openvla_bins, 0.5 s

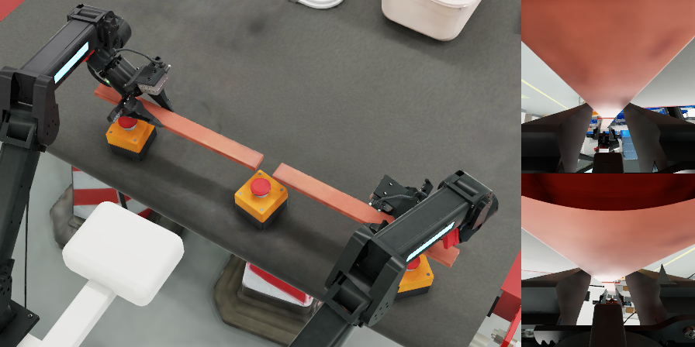R 206 81 1468, -62 -1 78, -54 74 -41, 35. L -193 -114 1605, 66 65 37, 48 -75 46, 35. Camera 1350, 0 -58 -81

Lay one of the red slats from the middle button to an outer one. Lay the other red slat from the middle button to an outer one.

116 141 130 134 118 122 63 132 144 128 127 139 133 62
